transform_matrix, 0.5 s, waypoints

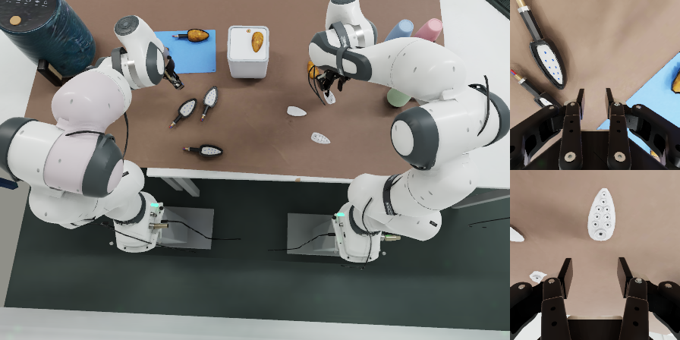R 434 -289 74, -29 -13 -95, 45 -89 -1, 50. L 439 268 72, 6 -17 -98, 79 62 -6, 30. Camera -142 -28 1145, 24 1 -97, 4 -100 0
right matrix: 0.845 0.449 -0.292 0.434 0.429 -0.894 -0.132 -0.289 -0.320 -0.013 -0.947 0.074; gripper: 0.050
left matrix: -0.615 0.786 0.063 0.439 0.769 0.616 -0.170 0.268 -0.173 -0.056 -0.983 0.072; gripper: 0.030

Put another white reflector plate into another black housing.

right matrix: 0.855 0.409 -0.318 0.438 0.384 -0.913 -0.141 -0.295 -0.348 -0.001 -0.937 0.044
left matrix: -0.799 0.583 0.148 0.323 0.575 0.813 -0.097 0.273 -0.177 0.007 -0.984 0.059
